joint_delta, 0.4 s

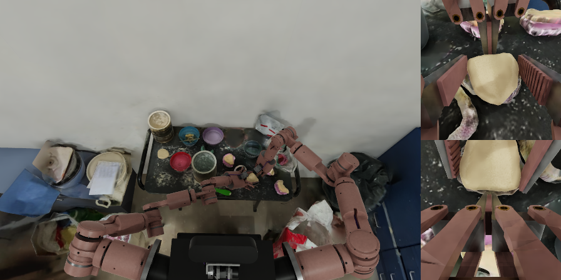R joints -23 73 32 -50 72 87 -86, 442 -202 21, -8 12 -99, 82 58 0, 0. L joints -118 -118 145 -58 0 35 -14, 425 -176 32, 33 -72 -61, -91 -42 1, 59. Camera -81 15 1317, 49 3 -87, 2 -100 -2

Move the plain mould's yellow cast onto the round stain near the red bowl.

L506529513393489580493459
